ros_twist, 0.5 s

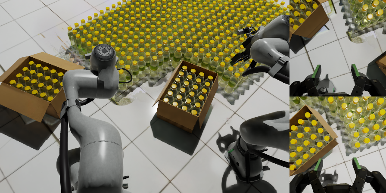R 372 -402 351, 30 12 -95, 24 -97 -5, 80. L 329 318 360, 32 15 -93, 23 -97 -8, 79. Camera -321 247 1191, 55 -12 -82, -19 -98 2

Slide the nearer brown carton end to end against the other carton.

right_twist: {linear: {x: 0.031, y: 0.036, z: -0.041}, angular: {x: 0.06, y: 0.21, z: 0.30}}
right_gripper: {position: 0.080}
left_twist: {linear: {x: -0.022, y: -0.135, z: -0.032}, angular: {x: 0.07, y: 0.21, z: 0.31}}
left_gripper: {position: 0.080}
